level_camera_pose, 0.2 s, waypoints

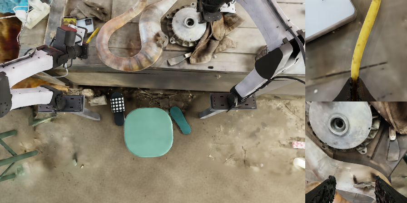R 179 682 464, -18 97 17, 16 20 -97, 44. L -324 866 432, 16 81 56, 96 0 -27, 6. Camera 904, -1 98 19, 100 1 0
R545670366482597517516520403044 L419716358516581556596500473006

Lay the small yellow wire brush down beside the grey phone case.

R545670366482597517516520403045 L419719357517580557596500471000
